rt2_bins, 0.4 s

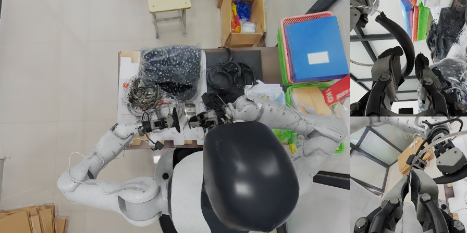R 255 41 309, -14 98 -13, 72 1 -70, 3. L 290 111 190, 9 -99 -4, 2 5 -100, 17. Camera 141 121 1227, 16 -2 -99, -11 -99 0

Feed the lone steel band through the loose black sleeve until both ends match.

0 128 136 129 144 149 109 255 128 120 128 111 112 113 255
